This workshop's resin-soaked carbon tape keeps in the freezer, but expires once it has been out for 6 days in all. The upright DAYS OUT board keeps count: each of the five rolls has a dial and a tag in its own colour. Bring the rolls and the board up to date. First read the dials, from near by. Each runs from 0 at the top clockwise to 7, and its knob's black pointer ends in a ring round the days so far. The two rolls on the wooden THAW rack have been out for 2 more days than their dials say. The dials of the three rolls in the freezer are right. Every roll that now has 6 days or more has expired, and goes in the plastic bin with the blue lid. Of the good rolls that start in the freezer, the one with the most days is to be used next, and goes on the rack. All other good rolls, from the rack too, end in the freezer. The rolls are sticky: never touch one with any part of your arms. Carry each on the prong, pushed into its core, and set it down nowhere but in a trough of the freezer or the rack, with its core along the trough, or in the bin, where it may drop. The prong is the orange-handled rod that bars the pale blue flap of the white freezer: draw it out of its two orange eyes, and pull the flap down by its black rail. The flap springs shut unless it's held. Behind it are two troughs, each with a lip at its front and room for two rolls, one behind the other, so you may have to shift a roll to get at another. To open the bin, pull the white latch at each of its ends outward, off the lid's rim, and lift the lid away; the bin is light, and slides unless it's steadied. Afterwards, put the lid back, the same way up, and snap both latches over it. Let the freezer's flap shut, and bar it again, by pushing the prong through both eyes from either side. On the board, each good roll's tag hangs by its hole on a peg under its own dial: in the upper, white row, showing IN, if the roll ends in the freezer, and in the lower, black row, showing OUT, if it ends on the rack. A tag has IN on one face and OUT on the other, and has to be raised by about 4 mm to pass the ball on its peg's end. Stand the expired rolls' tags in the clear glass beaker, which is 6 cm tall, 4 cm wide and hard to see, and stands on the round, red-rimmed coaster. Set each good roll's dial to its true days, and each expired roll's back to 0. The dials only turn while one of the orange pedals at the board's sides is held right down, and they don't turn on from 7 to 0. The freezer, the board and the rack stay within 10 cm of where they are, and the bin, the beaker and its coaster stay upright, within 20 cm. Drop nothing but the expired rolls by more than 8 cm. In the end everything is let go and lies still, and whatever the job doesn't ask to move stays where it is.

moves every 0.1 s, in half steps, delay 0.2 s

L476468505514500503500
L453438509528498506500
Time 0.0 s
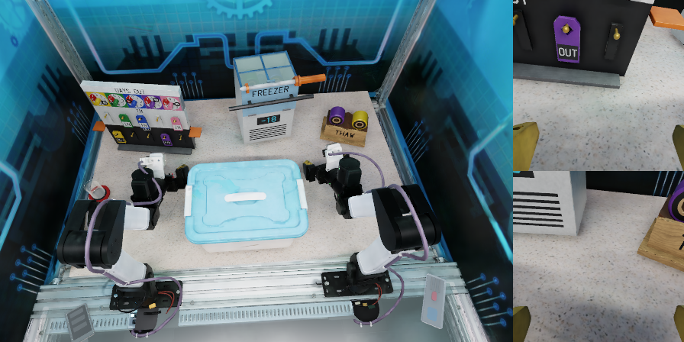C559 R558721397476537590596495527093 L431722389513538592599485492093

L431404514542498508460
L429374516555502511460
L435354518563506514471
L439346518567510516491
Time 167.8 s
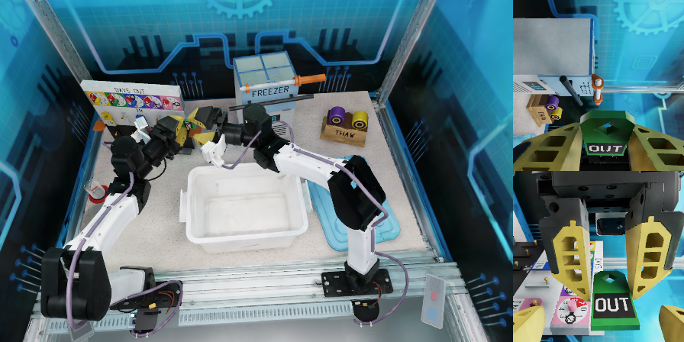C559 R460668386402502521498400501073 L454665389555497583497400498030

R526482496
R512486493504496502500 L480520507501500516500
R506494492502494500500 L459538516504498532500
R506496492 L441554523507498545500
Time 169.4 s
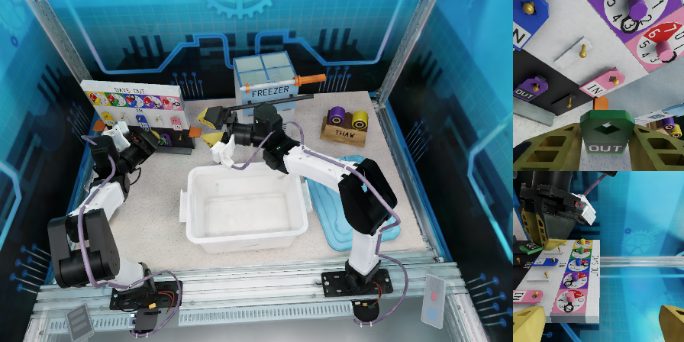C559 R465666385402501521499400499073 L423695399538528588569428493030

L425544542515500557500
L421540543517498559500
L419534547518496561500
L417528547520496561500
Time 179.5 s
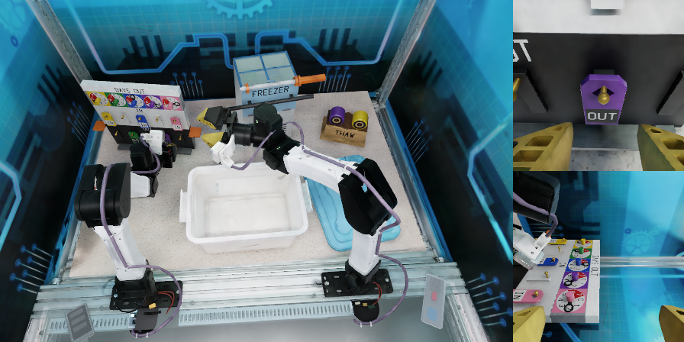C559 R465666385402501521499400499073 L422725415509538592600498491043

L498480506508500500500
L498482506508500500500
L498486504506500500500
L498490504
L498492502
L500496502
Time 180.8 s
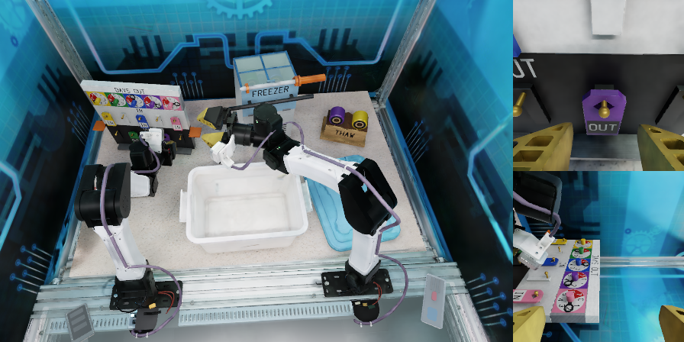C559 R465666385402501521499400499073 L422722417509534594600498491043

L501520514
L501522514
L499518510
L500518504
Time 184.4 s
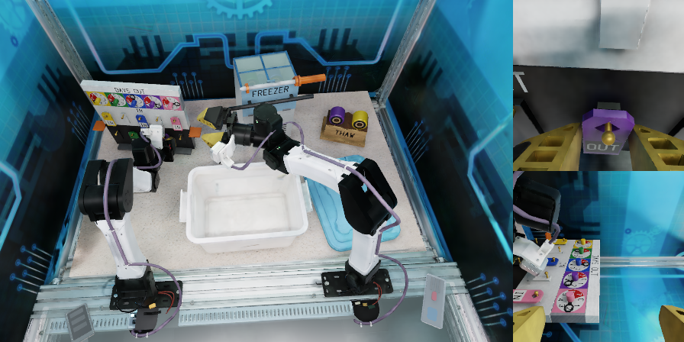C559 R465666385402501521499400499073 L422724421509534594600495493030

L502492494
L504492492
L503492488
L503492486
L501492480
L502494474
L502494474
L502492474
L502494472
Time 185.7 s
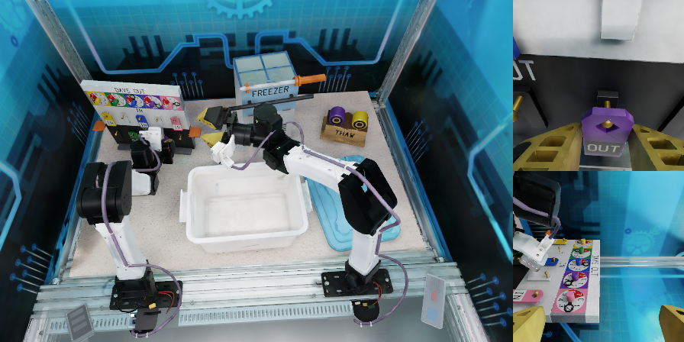C559 R465666385402501521499400499073 L422723417508534594600494493030

L503496484
L503498484
L503496484
L503494490
L500480502
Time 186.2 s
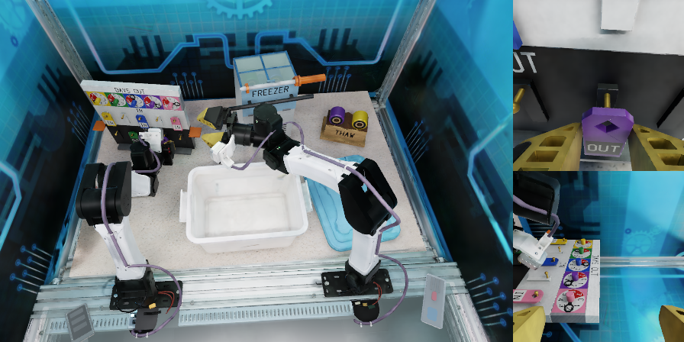C559 R465666385402501521499400499073 L422726415509537593600493493030

L498474506508500500500
L496478506506498500500
L496484506
L496490506
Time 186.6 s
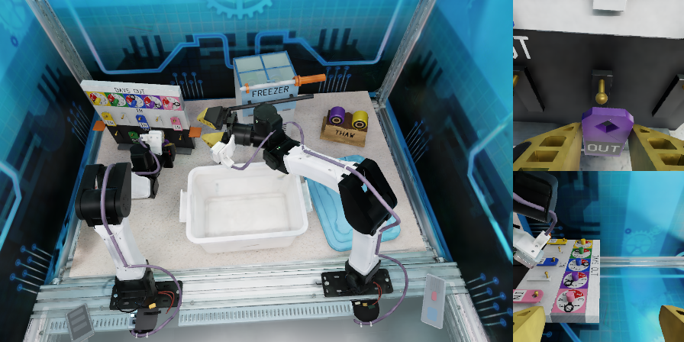C559 R465666385402501521499400499073 L423724415510536593599493492030

L496494504
L498494504
L498494504
L498494504
L498494504
L498496504
L498496504
L498496504
L498496504
L500494504
L497480486506498500500
L494466470510496499500
L498456458509498488500
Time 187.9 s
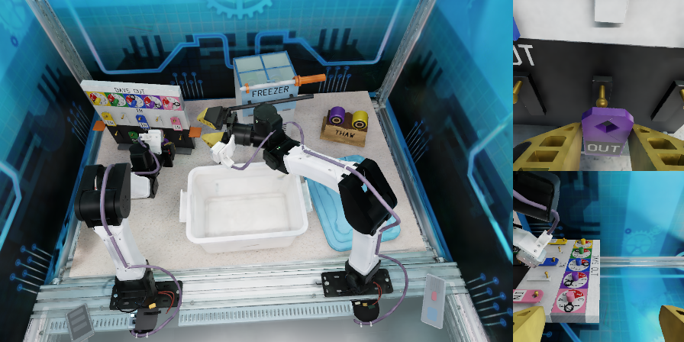C559 R465666385402501521499400499073 L423723415510535593599493492030

L505458454503498478500
L512466463498500468500
L524478465490504461500
L532492462481508455500
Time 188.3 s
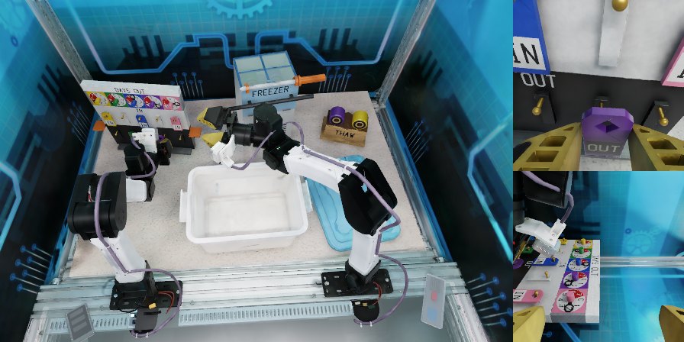C559 R465666385402501521499400499073 L422710411509525596599487494030

L539502458475510448500
L543502456473512444500
L545500457473512442500
L545498457473514440500
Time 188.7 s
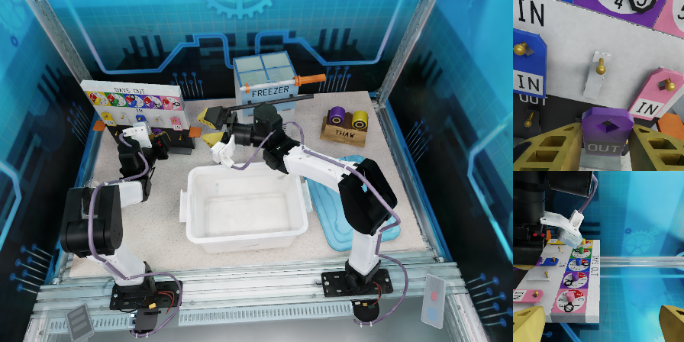C559 R465666385402501521499400499073 L425701408516522596594466493030

L546496459473514440500
L548492461473514440500
L546488461473514440500
L548484463473514440500
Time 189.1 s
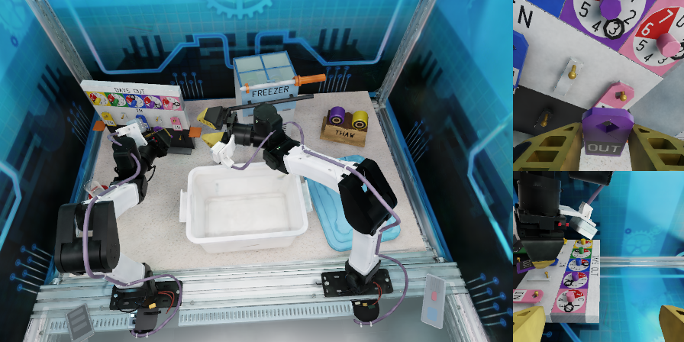C559 R465666385402501521499400499073 L430693403525520595581442491030

L550478465475516440500
L550474469477516441500
L548468471479514441500
L550464471479514441500
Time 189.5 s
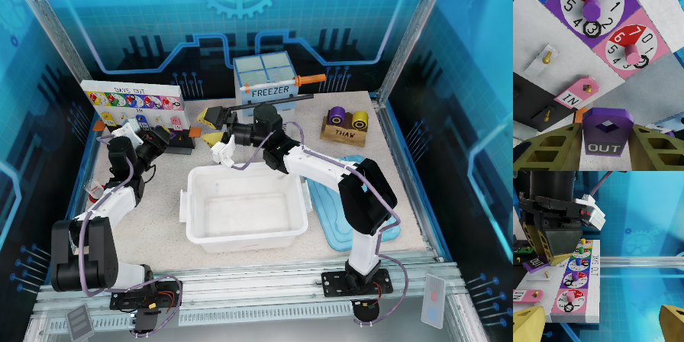C559 R465666385402501521499400499073 L434686399533517593561421493030

L552460469481516441500
L552458471481516441500
L552458471481516443500
L550458473481516443500
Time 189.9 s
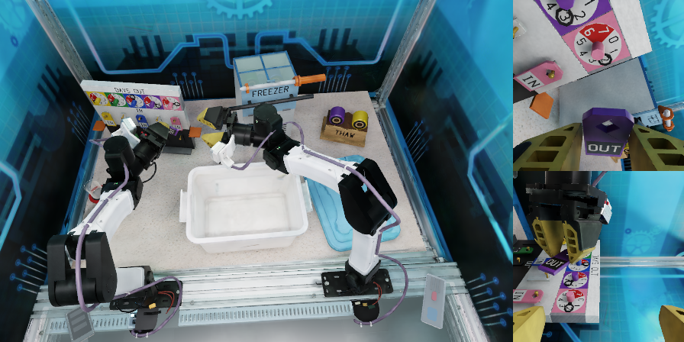C559 R465666385402501521499400499073 L438677395539510591536407495030

L548458473481514445500
L546464475483514449500
L545468477485512455500
L543482484488510467500
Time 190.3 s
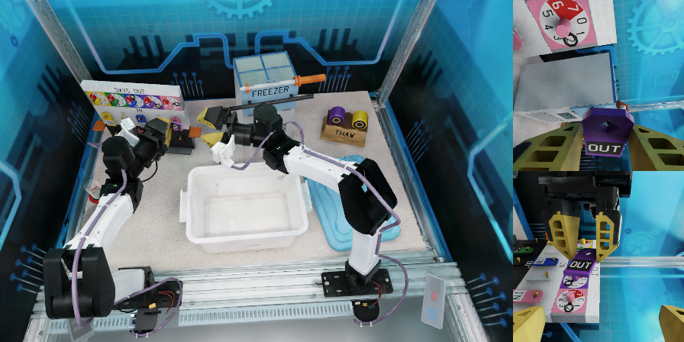C559 R465666385402501521499400499073 L444668391545502590510401498030

L537492490491508479500
L528500496493504490500
L522502497494502494500
L520502497
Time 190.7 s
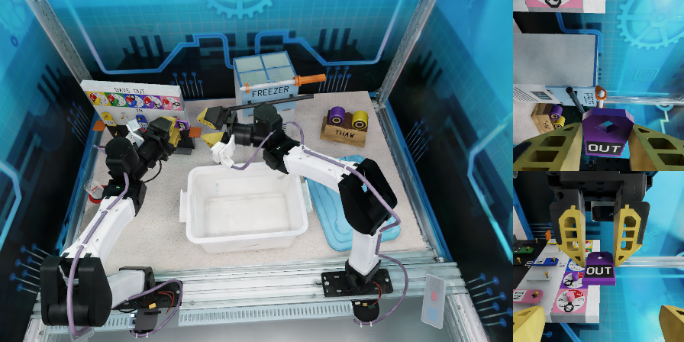C559 R465666385402501521499400499073 L450665388549500587496400502030

L520502497
L516504499
L510506501
L504508502
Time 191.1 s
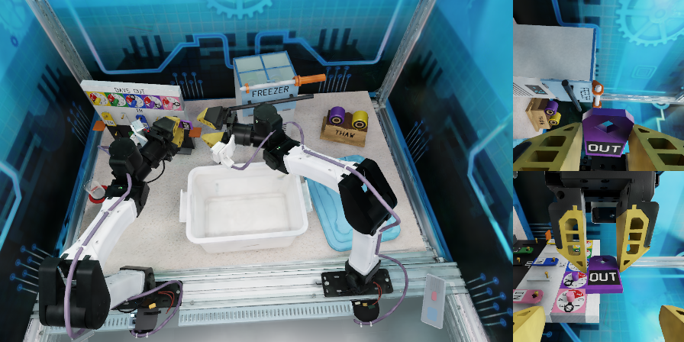C559 R465666385402501521499400499073 L452664387550499587494400502030

L504510502
L506510502
L506510502
L504508502
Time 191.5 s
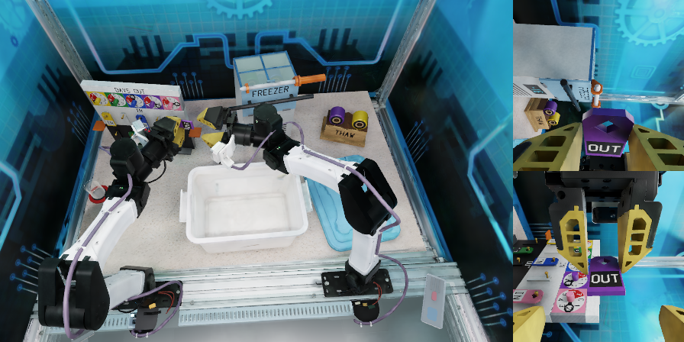C559 R465666385402501521499400499073 L452664388549498587494400502030

L502508502
L502506502
L502506502
L502504502
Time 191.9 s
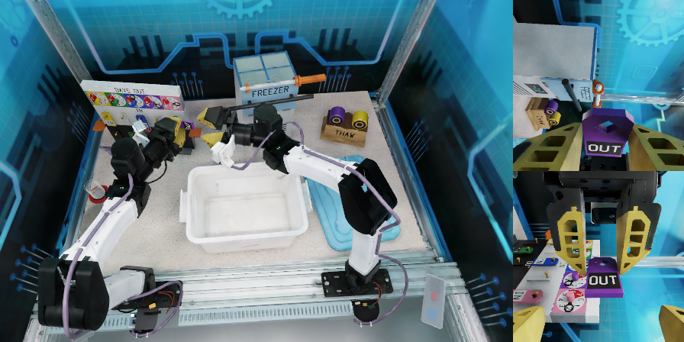C559 R465666385402501521499400499073 L453665388549500587494400503030

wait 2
R490500503
R482502507
R482502507
R478498507500502500500
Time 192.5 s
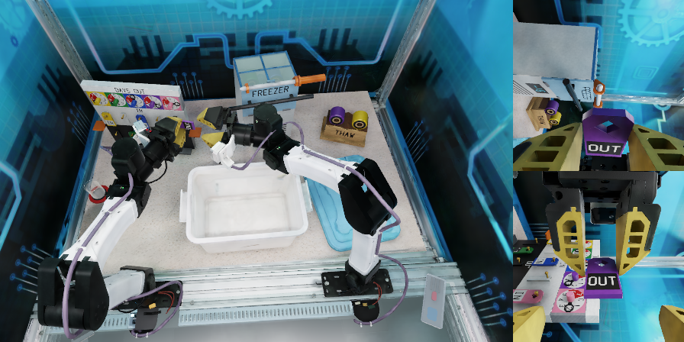C559 R464666386402501521499400499073 L453665388549500587494400503030

R478490507
R476486507
R472488504
R472490502500498500500
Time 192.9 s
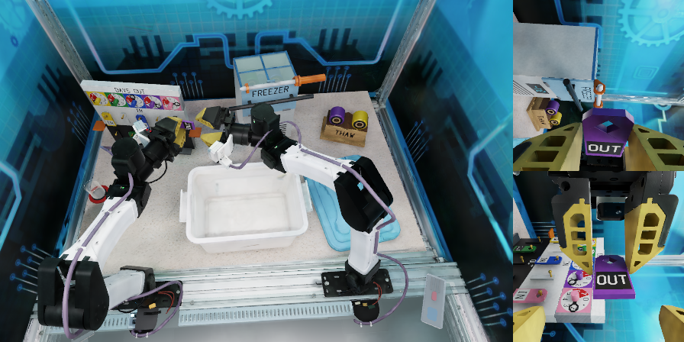C559 R463667388402502521498400500073 L453665388549500587495400503030

R472492500
R476492501
R480492497
R484494495
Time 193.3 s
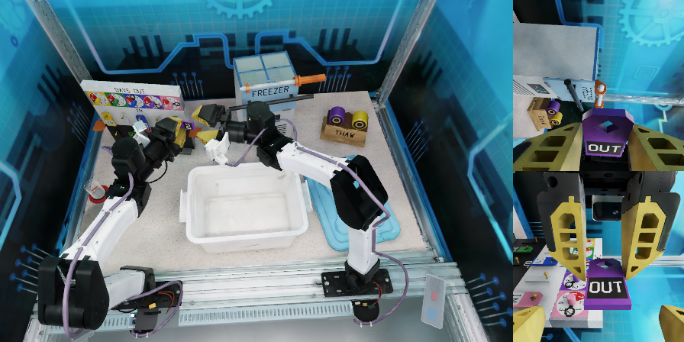C559 R460667388402502521498400500073 L453665388549500587495400504030

R486494495
R488492495
R488492495
R490494497
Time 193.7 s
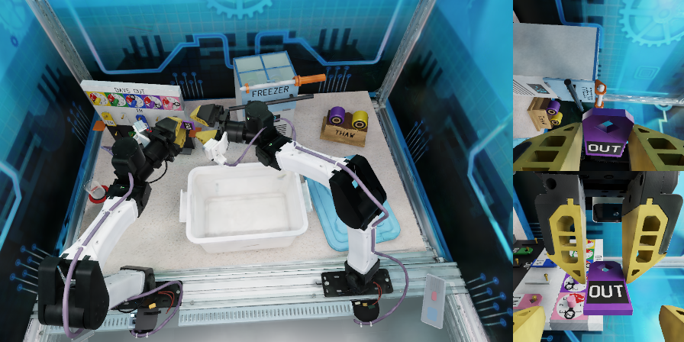C559 R459667388402502521498400500073 L453665388549500587495400504030

R494496500
hold
hold
hold
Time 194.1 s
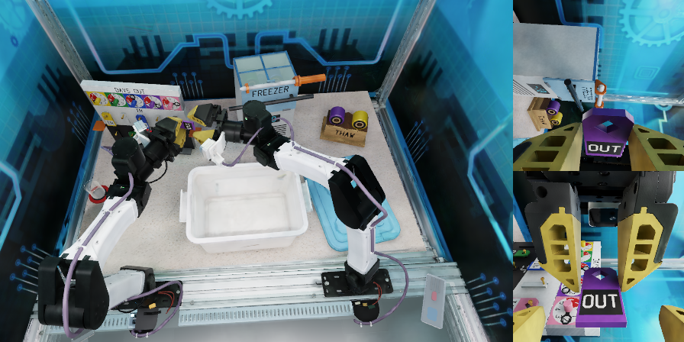C559 R458666388402502520498400500073 L453665388549500587495400504030

hold
hold
R500500500502500500460
R500500500500500500460
R500500500500500500470
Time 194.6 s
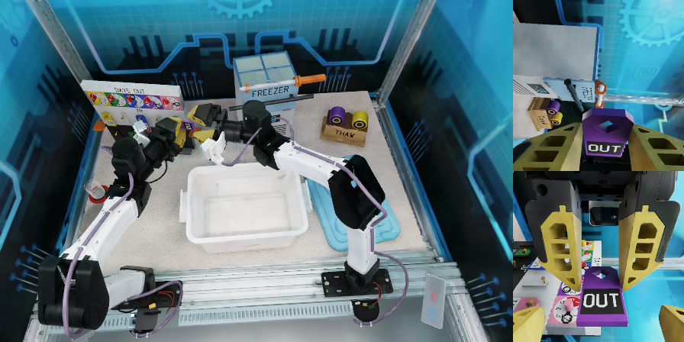C559 R458666388402502521498400500054 L453665388549500587495400504030

R500500500500500500490
R500500500502500500495
R500500500502500500495
R500498500502500500495
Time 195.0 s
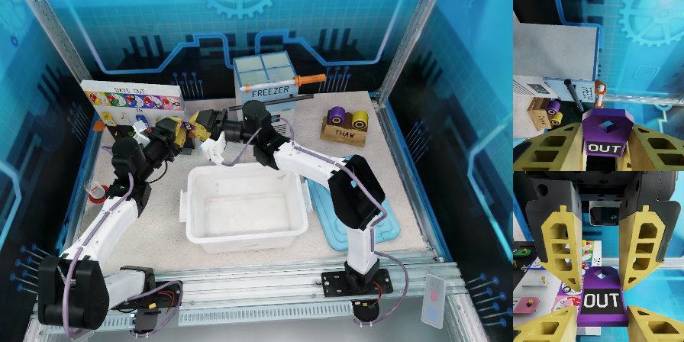C559 R458666388402502521498400500029 L453665388549500587495400504030

R500498500502500500505
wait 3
L500500500500500498531
L500500500500500498531
L500500500500500498519
hold
hold
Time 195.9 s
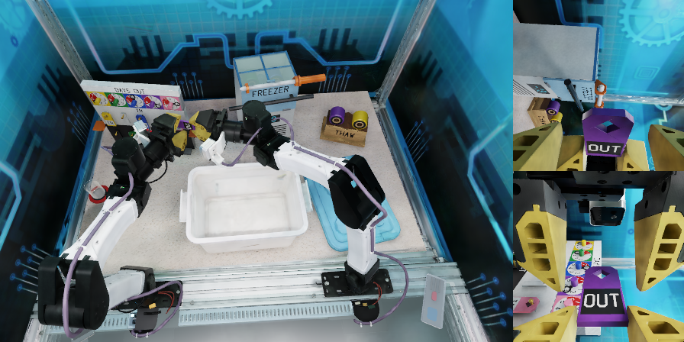C559 R458666388402502521498400499029 L453665388549500587495400503059

hold
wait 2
R500500500455500511500
R500500500411500521500
R500500500374500529500
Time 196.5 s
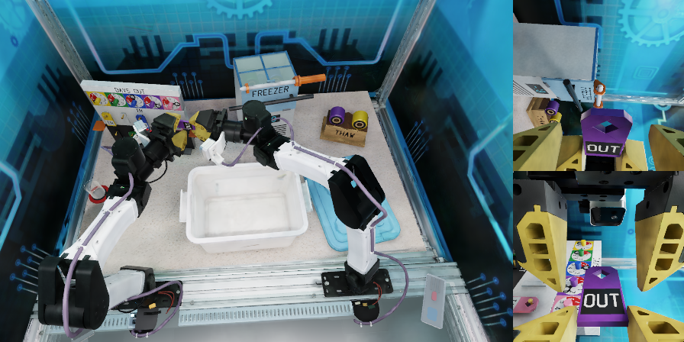C559 R458666388402502521499400502029 L453665388549500587494400503059

R500500500354500534500
R500500500346500535500 L500504498
R500498500340500537500
R500498500338500537500
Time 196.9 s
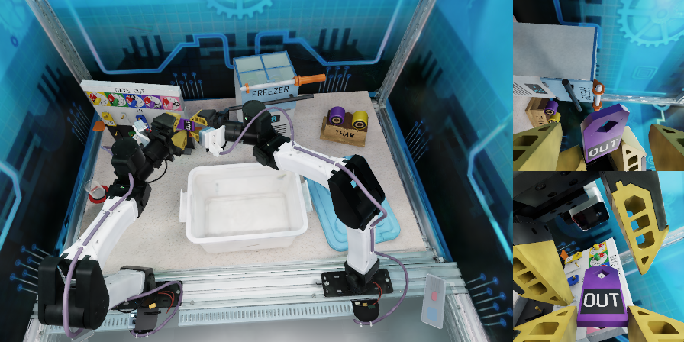C559 R458667388402502521511420558029 L453665388549499587494400503059

R500498500336500536500
R500498500336500536500
R500498500336500536500
R500500500336500536500
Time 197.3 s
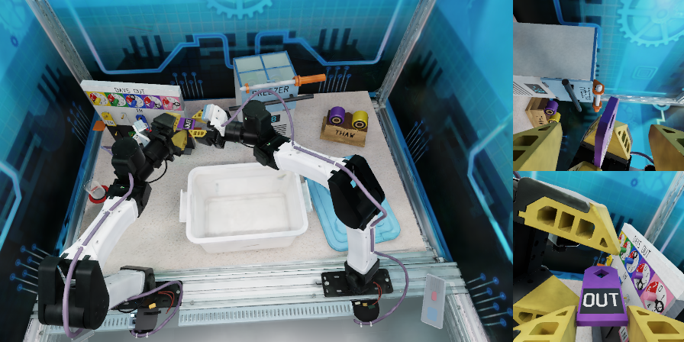C559 R458667387402502521521484597029 L453665388549499587494400503059

R502500500336500536500
R502500500336500536500
R502500500336500536500
R502500500336500536500
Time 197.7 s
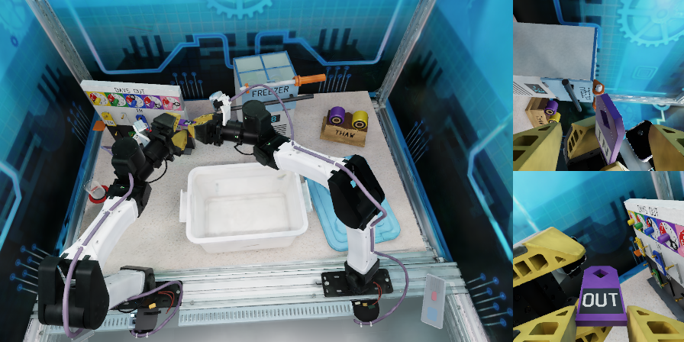C559 R458666387402502522519559579029 L453665388549499587494400503059

R502500500336500536500
R502500500380500527500
R502500502425500518500
R502500502459500510500
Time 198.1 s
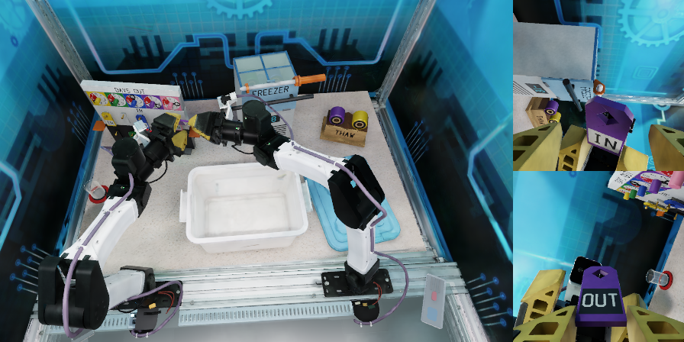C559 R458666387402503521506598517029 L453665388549500587494400503059

R502500502478500505500
R502500500488500503500
R502500500494500502500
hold
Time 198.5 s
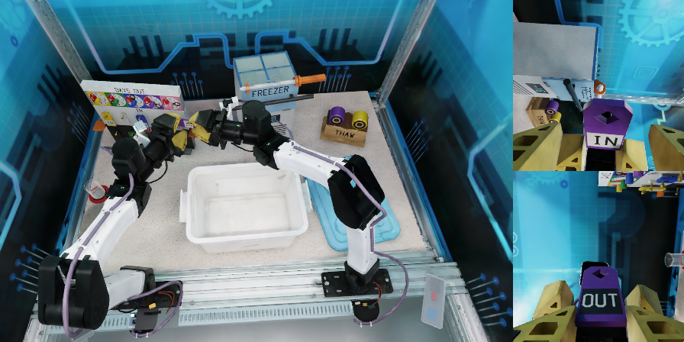C559 R458666387402503521503600502029 L453665388549500587494400503059

hold
hold
L502500504506504502500
L505500510510510505500
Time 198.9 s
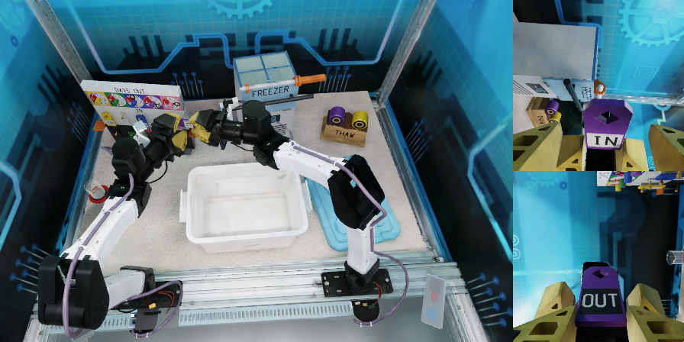C559 R458666387402503521503600500029 L453665388549500587494400503059

L507498512512512505500
L509498511510512505500
L506496506510510505500
L502492504510506505500
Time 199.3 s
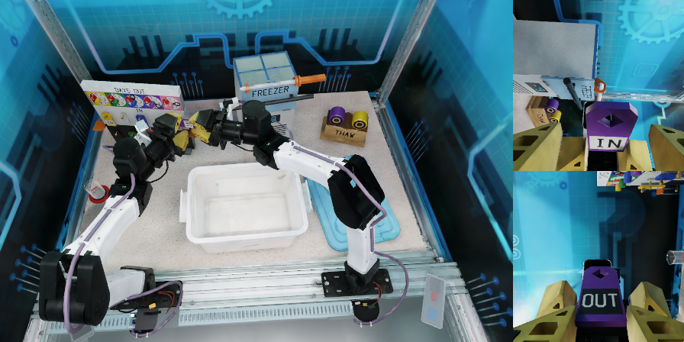C559 R458666387402503521503600500029 L454666389552499585494400502059

L500494504508504504500
L498498506506504504464
L498500506504504504464
L500500504504504502481
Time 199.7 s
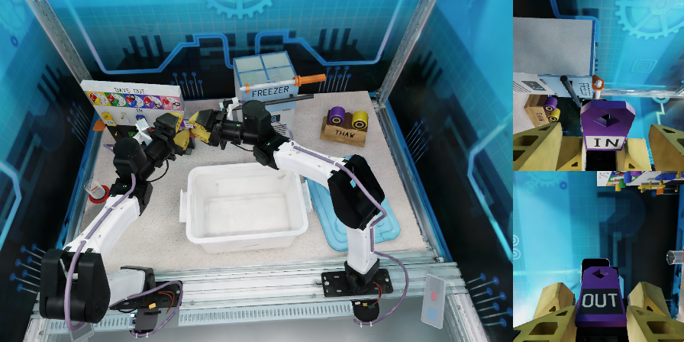C559 R458666387402503521503600500029 L455665389553497585495400500043

L500500502502502502495
L500500502502500502495
L500500502502500502495
L498500502502500502505
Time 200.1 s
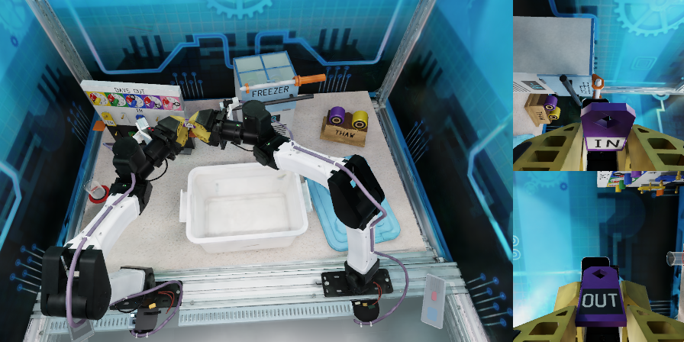C559 R458666387402503522503600500029 L455665389555496584495400499029

hold
hold
hold
hold
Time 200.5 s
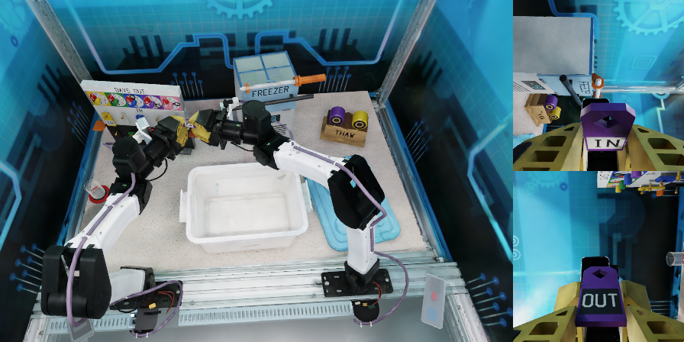C559 R458666387402503522503600500029 L455665389555496583495400498029

R500500498500500500540
R500500500500500500540
R500500500500500500527
R500500500500500500506
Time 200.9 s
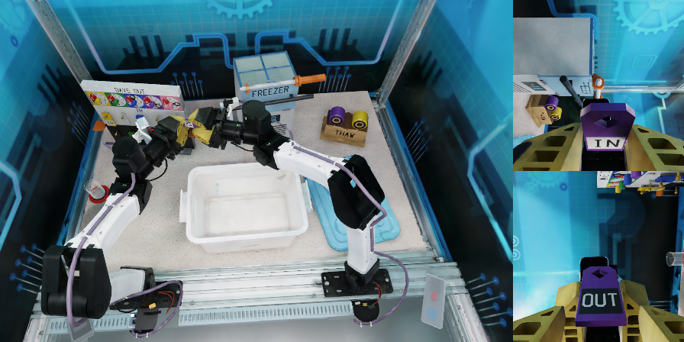C559 R458666387402503522503600500067 L454666389555496583497400497029

hold
hold
hold
hold
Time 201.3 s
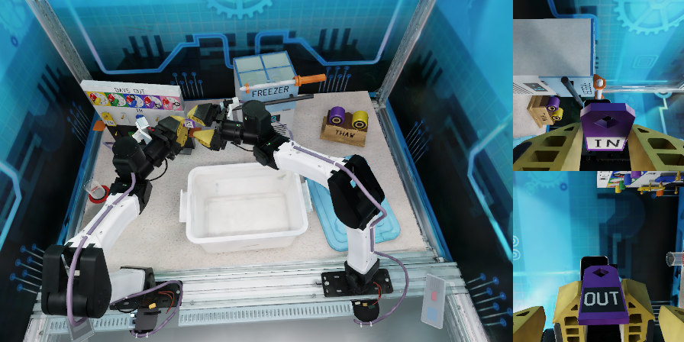C559 R458666387402503522503600500073 L454666389555496583497400497029

hold
hold
R516500497
R530500494
R541494488
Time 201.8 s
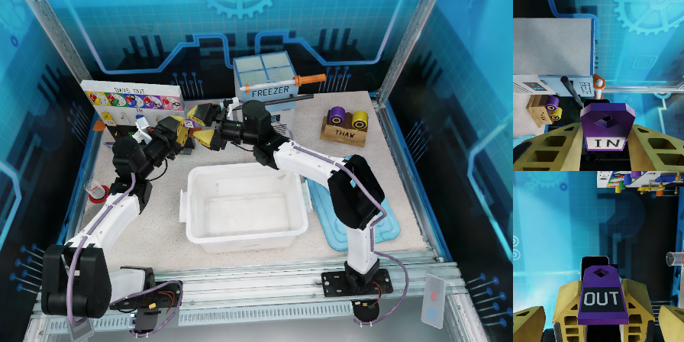C559 R458667387403503522503600500073 L454666389555496583496400498029

R551468485504498506500
R545454491508498508500 L500494500
R530454494508498508500 L500494500
R514456493508498506500 L488506507503498516500
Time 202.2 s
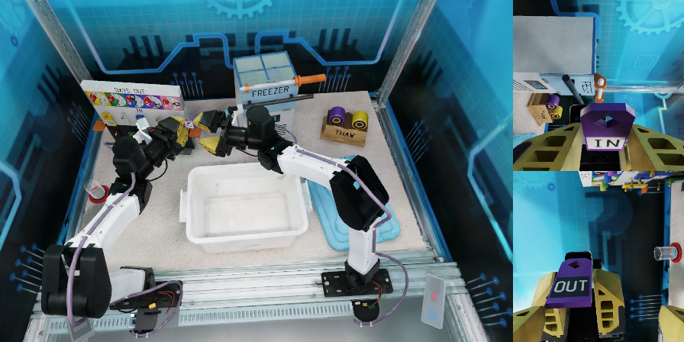C559 R463672386403507522506600497073 L455666389555497583496400499029

R509460488506498506500 L477520515506496532500
R509462490506498506500 L467532520507496547500
R511460491506498506500 L467542524507496556500
R509464490506498506500 L471550524506500560500
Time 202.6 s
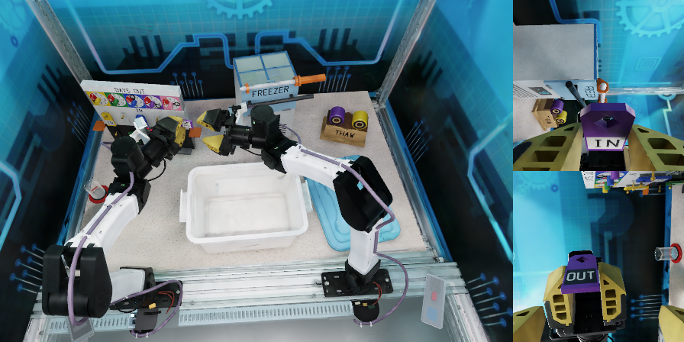C559 R464671386403506522505600497073 L451667391552499585505400496029

R506474494504500504500 L475556521504502562500
R504488500 L475556521504504562500
R502500504 L475554521504504562500
R500506504 L473552520504504562500
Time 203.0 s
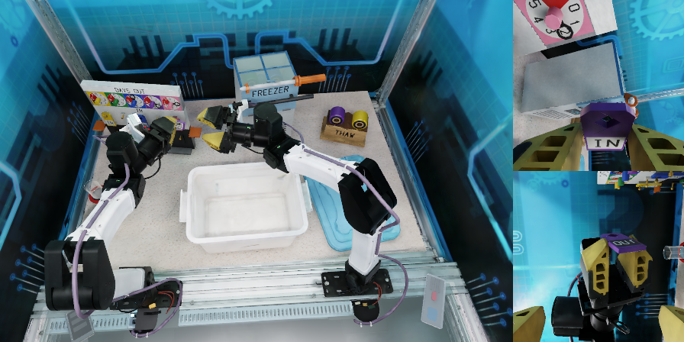C559 R465665384402502521502600501073 L445673394547510588532406493029

R500506504 L471554520504502562500
R500506504 L469552522504500564500
R500506502 L467554524504500564500
R500506502 L460552526504498564500
